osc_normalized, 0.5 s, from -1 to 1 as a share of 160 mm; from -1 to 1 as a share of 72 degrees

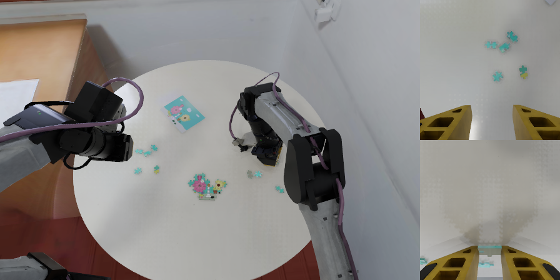R 411 -192 13, -14 -41 -90, 94 -33 0, 18. L 301 223 167, 46 3 -89, 5 -100 -1, 33. Camera -14 -44 704, 56 7 -82, 12 -99 0

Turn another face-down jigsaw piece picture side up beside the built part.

[-0.001, 0.052, 0.247, 0.195, -0.066, 0.015, 0.72, 0.000, 0.000, 0.000, 0.000, 0.000, 0.000, 0.30]
